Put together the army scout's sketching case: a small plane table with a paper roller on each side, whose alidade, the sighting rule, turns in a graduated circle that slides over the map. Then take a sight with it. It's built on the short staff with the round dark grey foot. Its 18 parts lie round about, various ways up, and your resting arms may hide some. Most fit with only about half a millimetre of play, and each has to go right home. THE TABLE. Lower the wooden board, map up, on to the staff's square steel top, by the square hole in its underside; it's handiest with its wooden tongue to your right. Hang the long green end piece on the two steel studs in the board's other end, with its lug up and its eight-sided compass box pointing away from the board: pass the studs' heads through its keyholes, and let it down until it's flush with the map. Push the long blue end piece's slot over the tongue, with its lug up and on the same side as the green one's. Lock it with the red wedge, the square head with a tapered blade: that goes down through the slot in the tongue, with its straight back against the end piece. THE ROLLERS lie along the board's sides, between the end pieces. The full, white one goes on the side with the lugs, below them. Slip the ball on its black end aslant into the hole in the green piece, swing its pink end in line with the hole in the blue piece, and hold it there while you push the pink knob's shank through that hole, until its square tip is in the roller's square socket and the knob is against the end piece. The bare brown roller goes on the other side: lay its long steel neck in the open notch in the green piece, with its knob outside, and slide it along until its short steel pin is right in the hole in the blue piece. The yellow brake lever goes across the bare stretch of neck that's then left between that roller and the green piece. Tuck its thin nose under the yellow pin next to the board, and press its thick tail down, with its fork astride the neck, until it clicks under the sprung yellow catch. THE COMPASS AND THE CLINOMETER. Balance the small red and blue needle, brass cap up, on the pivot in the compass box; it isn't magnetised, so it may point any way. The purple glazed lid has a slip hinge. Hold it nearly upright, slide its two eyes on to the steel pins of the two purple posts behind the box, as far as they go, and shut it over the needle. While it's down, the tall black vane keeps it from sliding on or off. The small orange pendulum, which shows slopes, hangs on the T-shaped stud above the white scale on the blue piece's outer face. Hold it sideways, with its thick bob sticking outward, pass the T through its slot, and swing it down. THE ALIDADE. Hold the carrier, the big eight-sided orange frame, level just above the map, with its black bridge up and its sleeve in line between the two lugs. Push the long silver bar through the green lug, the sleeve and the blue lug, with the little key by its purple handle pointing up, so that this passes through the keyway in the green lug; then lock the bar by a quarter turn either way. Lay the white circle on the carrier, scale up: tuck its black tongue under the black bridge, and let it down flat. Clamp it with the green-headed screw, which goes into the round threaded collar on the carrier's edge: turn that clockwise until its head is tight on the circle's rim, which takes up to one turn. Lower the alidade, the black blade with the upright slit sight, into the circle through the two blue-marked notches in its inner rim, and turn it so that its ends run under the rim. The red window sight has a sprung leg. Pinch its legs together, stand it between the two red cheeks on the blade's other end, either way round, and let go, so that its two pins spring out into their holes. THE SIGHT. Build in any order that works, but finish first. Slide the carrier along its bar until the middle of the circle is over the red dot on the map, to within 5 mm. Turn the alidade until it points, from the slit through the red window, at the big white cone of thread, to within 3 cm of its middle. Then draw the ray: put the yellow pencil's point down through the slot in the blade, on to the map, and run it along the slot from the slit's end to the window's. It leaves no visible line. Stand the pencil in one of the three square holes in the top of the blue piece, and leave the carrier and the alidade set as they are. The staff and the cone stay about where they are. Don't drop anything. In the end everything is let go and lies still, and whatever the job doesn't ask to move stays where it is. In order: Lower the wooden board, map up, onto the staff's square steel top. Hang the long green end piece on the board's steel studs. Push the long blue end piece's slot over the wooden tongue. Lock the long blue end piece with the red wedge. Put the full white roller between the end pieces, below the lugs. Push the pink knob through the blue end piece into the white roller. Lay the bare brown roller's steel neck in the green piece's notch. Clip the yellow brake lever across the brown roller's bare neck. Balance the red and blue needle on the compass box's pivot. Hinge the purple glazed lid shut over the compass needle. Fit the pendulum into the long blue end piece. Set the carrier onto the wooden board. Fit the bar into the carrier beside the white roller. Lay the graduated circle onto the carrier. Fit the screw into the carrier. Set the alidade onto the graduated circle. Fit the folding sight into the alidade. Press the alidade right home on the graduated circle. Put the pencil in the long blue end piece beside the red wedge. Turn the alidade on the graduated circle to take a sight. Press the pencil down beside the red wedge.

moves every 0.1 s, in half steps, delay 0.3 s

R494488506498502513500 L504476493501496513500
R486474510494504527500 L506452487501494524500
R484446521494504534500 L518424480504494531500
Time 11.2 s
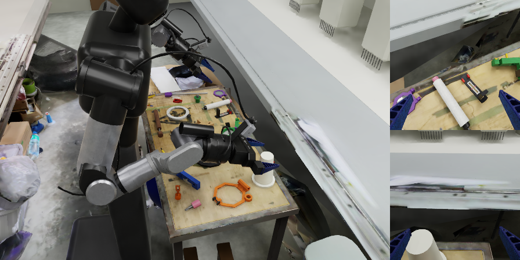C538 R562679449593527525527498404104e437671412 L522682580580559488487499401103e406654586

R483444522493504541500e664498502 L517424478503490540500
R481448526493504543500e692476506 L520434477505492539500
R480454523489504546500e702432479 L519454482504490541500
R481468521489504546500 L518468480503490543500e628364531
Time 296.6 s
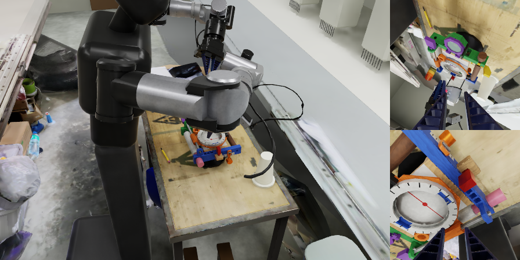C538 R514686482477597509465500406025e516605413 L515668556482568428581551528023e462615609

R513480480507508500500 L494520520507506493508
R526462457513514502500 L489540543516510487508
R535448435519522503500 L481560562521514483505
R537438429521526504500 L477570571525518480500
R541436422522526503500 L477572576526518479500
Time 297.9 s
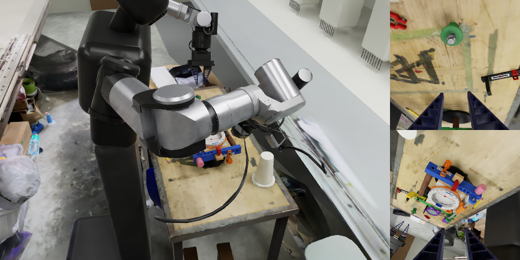C538 R534654446484583553430528435025e491595380 L506701592499595469599504510030e448609613

R505496492 L492506505
hold
hold
hold
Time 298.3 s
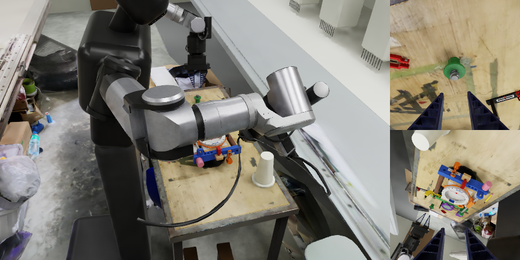C538 R537649440488580558425531442025e487594378 L504706597502597475600499506030e445608614

L499524494500494500500
L500544488499488502500
L497546483498490503500
L499536490499494502500
L502528494
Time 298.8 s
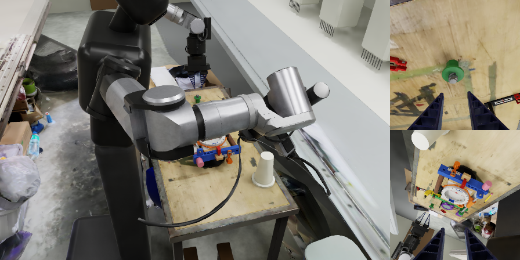C538 R537649440488580559425531442025e488594378 L504709597503597475600499509030e445609614

L502526494
L504514498
L501504498
hold
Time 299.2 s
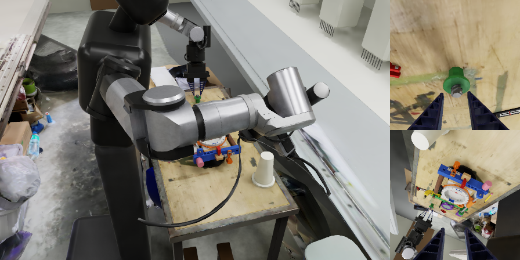C538 R537649440488580559425531442025e487594378 L504716594503596474599500512030e446614613

hold
hold
L502502501500500500469
L500502500500500500469
L500500500500500500484
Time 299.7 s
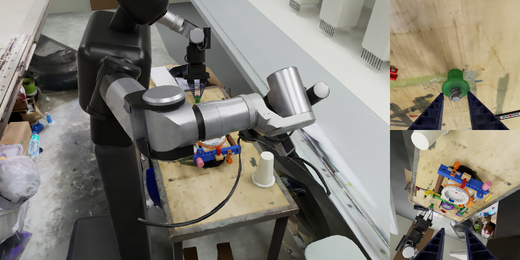C538 R537649440488580559425531442025e487594378 L504717594503596474599500512030e446616613

L500500500500500500486
L500500500500500500486
L500500500500500500486
hold
